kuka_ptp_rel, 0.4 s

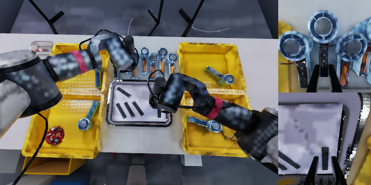R joints -43 -38 54 -104 -36 85 -25, 247 -119 28, 0 0 -100, 0 -100 0, 29. L joints -75 27 -67 -58 45 59 31, 468 80 44, 30 1 -95, 1 -100 -1, 19. Camera 137 -11 622, 28 1 -96, 3 -100 0

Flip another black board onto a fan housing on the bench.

R: PTP_REL {A1 0.29, A2 0.58, A3 0.47, A4 1.81, A5 0.61, A6 -1.42, A7 -0.44}
R: GRIP(24.8)
L: PTP_REL {A1 0.21, A2 0.22, A3 -0.15, A4 -0.72, A5 -0.75, A6 -0.11, A7 -0.79}
L: GRIP(33.7)
